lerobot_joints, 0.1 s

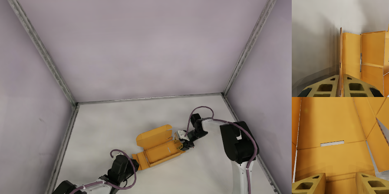R joints 8 126 77 -42 -51 -93, 355 -123 14, -13 76 -64, 99 16 0, 32. L joints -31 84 16 25 7 -61, 260 125 24, 56 -48 -68, 23 -70 68, 1. Camera -41 63 884, 68 -2 -73, -7 -100 -3
{"right_j1.pos": 8.5, "right_j2.pos": 126.0, "right_j3.pos": 77.4, "right_j4.pos": -42.3, "right_j5.pos": -50.5, "right_j6.pos": -92.6, "right_grip.pos": 35, "left_j1.pos": -30.9, "left_j2.pos": 83.7, "left_j3.pos": 16.4, "left_j4.pos": 24.6, "left_j5.pos": 6.5, "left_j6.pos": -60.9, "left_grip.pos": 1}

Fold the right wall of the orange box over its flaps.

{"right_j1.pos": 8.7, "right_j2.pos": 127.0, "right_j3.pos": 77.6, "right_j4.pos": -43.0, "right_j5.pos": -47.6, "right_j6.pos": -93.3, "right_grip.pos": 34, "left_j1.pos": -37.4, "left_j2.pos": 81.1, "left_j3.pos": 23.9, "left_j4.pos": 8.4, "left_j5.pos": -5.5, "left_j6.pos": -61.7, "left_grip.pos": 0}
